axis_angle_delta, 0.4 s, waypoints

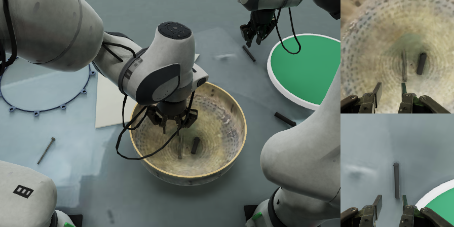R 642 -357 82, 2 1 -100, 31 -95 0, 36. L 254 -33 119, -4 0 -100, -18 -98 0, 35. Camera -225 -5 887, 57 -3 -82, -5 -100 0

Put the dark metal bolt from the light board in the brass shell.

right position: 0.9 -0.3 -0.8; rotation: -0.04 0.38 0.93 2.2; gripper: 3.6
left position: -0.1 4.9 7.8; rotation: 0.17 0.49 -0.86 10.4; gripper: 3.6
